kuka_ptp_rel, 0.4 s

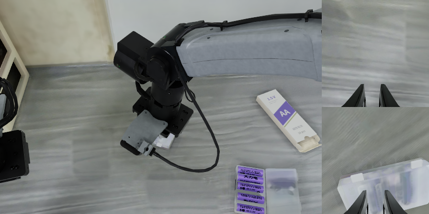R joints 49 121 92 -52 -1 -96, 283 34 34, 9 13 -99, 56 81 16, 18. L joints -16 46 41 -63 -10 -24, 179 280 122, 41 6 -91, 17 -99 1, 17. Camera -59 37 551, 62 -2 -79, -6 -100 -2

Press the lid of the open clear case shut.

R: PTP_REL {A1 0.07, A2 -3.60, A3 6.06, A4 -9.94, A5 0.37, A6 2.51}
R: GRIP(27.4)
L: GRIP(18.0)
